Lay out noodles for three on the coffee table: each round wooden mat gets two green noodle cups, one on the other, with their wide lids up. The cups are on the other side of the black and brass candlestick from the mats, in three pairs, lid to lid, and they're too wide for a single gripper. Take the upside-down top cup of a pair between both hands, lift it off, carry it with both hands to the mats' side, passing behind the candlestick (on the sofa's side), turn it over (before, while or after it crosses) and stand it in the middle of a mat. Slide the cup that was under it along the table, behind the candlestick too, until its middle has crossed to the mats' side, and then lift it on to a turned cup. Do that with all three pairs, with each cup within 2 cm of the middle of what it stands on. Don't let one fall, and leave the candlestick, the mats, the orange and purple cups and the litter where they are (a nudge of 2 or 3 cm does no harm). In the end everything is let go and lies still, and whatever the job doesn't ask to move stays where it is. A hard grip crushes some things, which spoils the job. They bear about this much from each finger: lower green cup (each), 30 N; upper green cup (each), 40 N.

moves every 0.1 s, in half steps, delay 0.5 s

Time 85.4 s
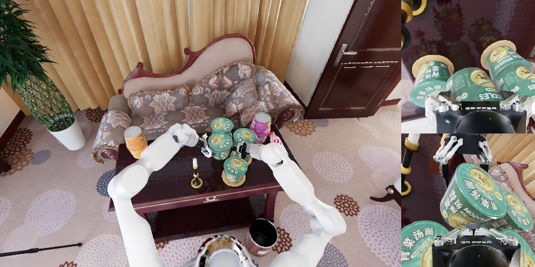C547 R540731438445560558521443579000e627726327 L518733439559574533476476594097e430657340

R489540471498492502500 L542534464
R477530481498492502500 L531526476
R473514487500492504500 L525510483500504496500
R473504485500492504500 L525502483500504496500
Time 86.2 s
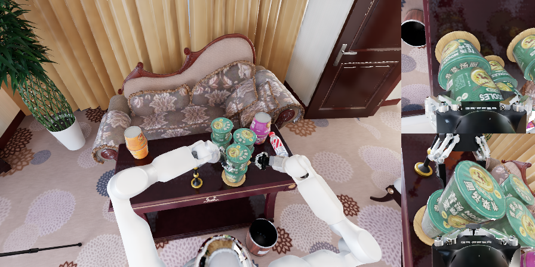C547 R558738424444561556518443580000e640721306 L537739423554575539466477591097e430654338

R473494487500492504500 L523494485500504496500
R473494487500492504500 L523494483500506496500
R473494487500494504500 L523492483498506496500
R473494487500494504500 L523492485498506496500
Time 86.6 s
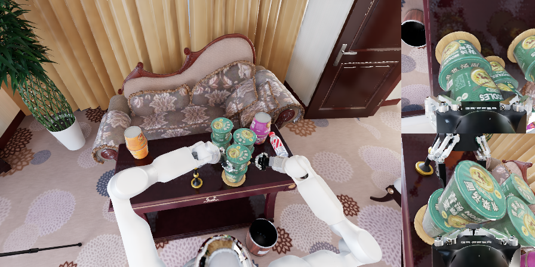C547 R558739424444561556517443580000e640721306 L537739423554574539466477591097e430654338

R473494487500492502500 L523494485498504496500
R473494487500492502500 L523494485
R473494487500492504500 L523494485
R473502487500492504500 L523502485
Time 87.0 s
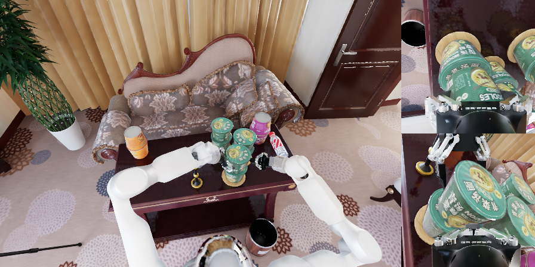C547 R558739424444561556518443580000e640721306 L537739423554574539466477591097e430654338

R473508487500492504500 L523508485
R483506489500494504500 L515508485500506496500
R492502492500494504500 L505502488500506496500
R498498496500494502500 L499500488500504498514
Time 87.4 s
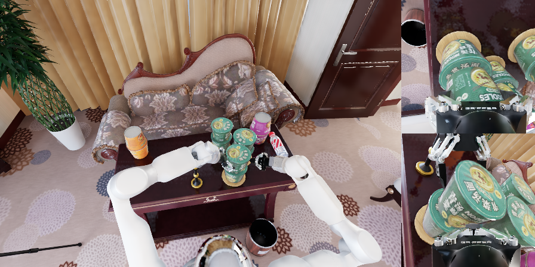C547 R558739424444562555517443580000e640721306 L537739423554574539466477591097e430655339

R508498500 L494502492500502498506
R526494501 L477498489e470506491
R542490498 L459492488e459502482
R570472494 L445464481
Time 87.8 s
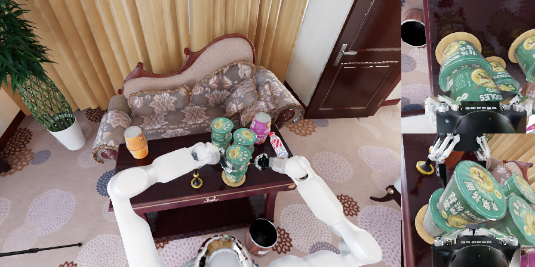C547 R557740424443561555517443581000e641721305 L536740423555574539467477591097e429655339

R583460486 L437440475
R591448485 L431424479
R591444485 L431430475
R575452488502502500540 L443444479e473462447
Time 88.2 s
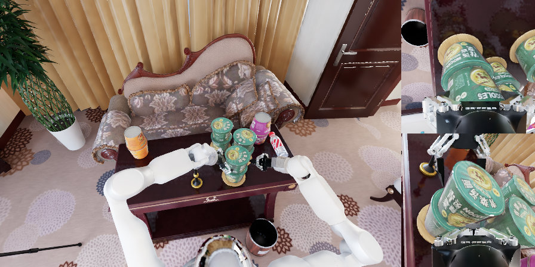C547 R561739423441560554515443581000e642720303 L533739421557573538467478592102e424655336

R561462491502502500540 L455454484e484466455
R530482494500500500540 L474480491
R514492499500500502540 L488494497
R502498500500500502540 L496504498
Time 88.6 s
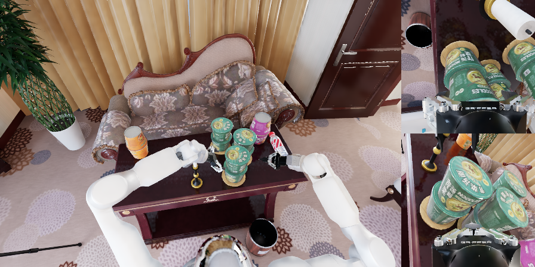C547 R577731420441561553515444581000e644715297 L520726416557573538468478592102e416650327

R502500500500500500540 L498504498
R502502498500500500538
R502500498500500500524
R502500500500500500512e498506504
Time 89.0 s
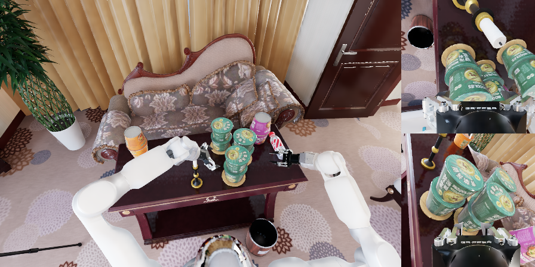C547 R584726419441560554515443581050e645712294 L515720414557573538467478592102e412646321

hold
hold
hold
hold
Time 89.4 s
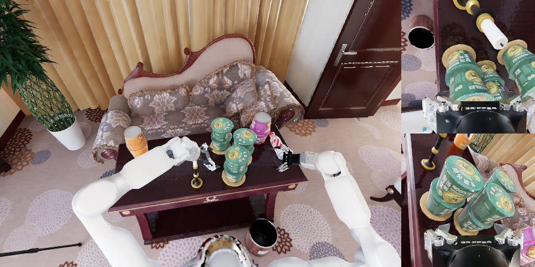C547 R584726419441560554516443581100e645712294 L515721414557573538468478592102e412646321

hold
hold
hold
hold
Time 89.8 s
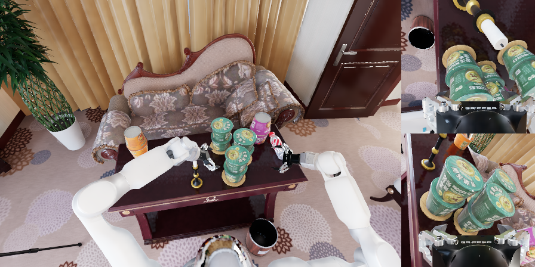C547 R584726419441560554515443581103e645712294 L515721414557573538468478592102e412646321

hold
hold
hold
hold
